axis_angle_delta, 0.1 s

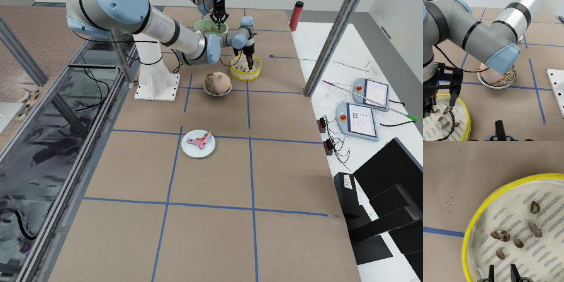R 612 159 73, 21 3 -98, -16 99 0, 26. L 388 269 277, 5 -71 -71, -100 -7 0, 0. Camera 422 -1139 995, -3 58 -82, 100 6 0

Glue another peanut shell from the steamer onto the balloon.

right position: 0.1 -0.1 -0.1; rotation: -0.97 -0.08 -0.25 0.1; gripper: 2.6
left position: 0.0 0.0 0.0
